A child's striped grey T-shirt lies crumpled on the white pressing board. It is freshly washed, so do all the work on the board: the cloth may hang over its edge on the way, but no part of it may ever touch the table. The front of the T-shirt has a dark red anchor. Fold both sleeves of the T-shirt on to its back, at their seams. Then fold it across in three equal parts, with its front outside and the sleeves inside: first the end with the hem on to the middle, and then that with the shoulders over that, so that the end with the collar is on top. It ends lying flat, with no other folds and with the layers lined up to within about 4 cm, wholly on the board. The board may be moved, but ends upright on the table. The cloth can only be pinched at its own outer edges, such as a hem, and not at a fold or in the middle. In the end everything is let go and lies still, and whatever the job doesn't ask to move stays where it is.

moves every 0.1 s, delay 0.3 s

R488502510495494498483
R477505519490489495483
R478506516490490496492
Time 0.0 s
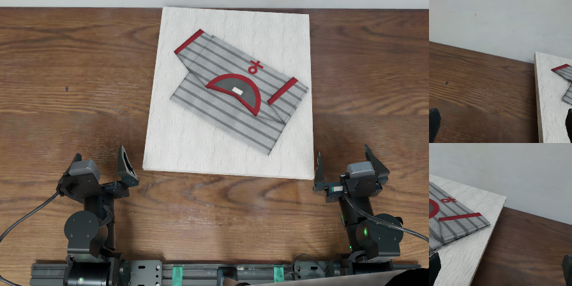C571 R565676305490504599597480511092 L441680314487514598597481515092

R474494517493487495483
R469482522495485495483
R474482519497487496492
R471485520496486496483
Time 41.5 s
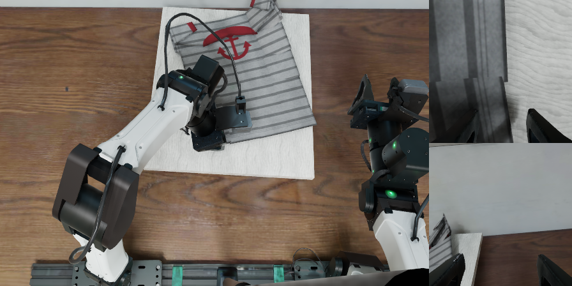C571 R579653335507503600599509493055 L506708317531595493519487403036

hold
L499501500501499500492
L498502499501499500492
L497504498501499501487
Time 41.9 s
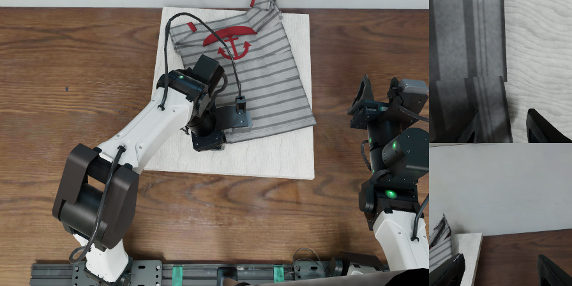C571 R579653335507503600599509493055 L506708317531595493519487403036

L495505497500498501491
L494506495500498501488
L492507494500498502491
L493506494500498502492
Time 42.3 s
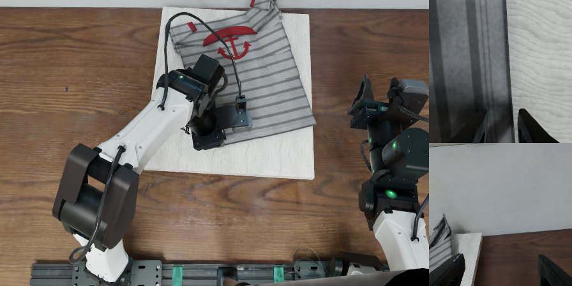C571 R579653335507503600599509493055 L507708318532595494519488403024

L492505495500498502495
L492505495500498502500
L493505495500498502500
L492505495500498502504
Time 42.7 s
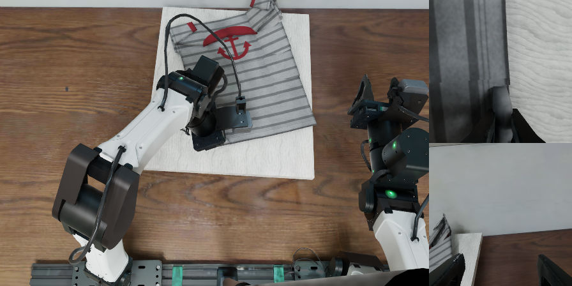C571 R579653335507503600599509493055 L507709318532595494519488403013

L492505495500498502490
L493504495499498503490
L494504495498499503490
L494504496498499503490
L495504497
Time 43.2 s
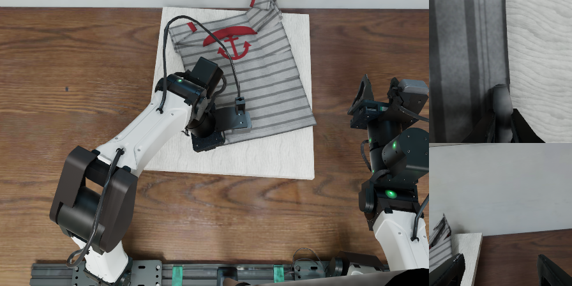C571 R579653335507503600599509493055 L507709318533594496519489402013

L496504497
L497503497
L496496497
L496490497
L496485498
L500486504
L502482510504500499490
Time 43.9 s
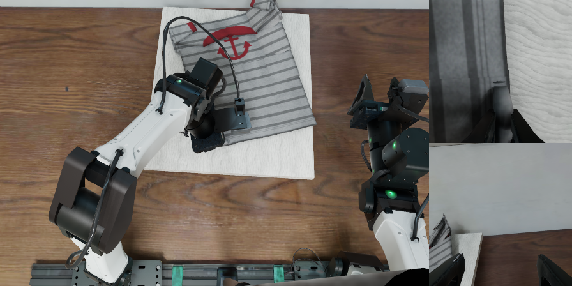C571 R579653335507503600599509493055 L506709316532595494519488403012

L503480511505500498490
L504478512505500498490
L505475513506500497490
L506473514506500496490
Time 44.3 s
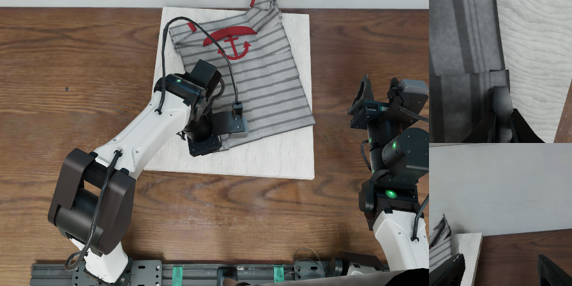C571 R579653335507503600599509493055 L503708313528596490520484403012

L507472513506500495490
L507474513506500495490
L507476513506500495490
L507478513506500495490
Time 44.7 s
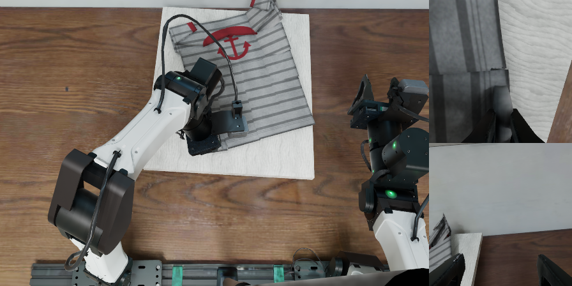C571 R579653335507503600599509493055 L502707313526596490521484403012

L507479513507500495490
L507479512506500495490
L507479512506500495490
L506481510505500495490
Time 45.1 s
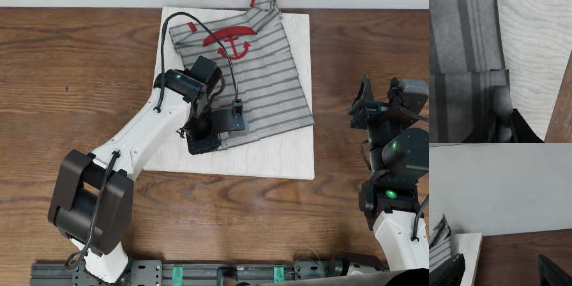C571 R579653335507503600599509493055 L503706313526596490521484403012

L504488506503500496490
L503494502
L502498499
L502499499
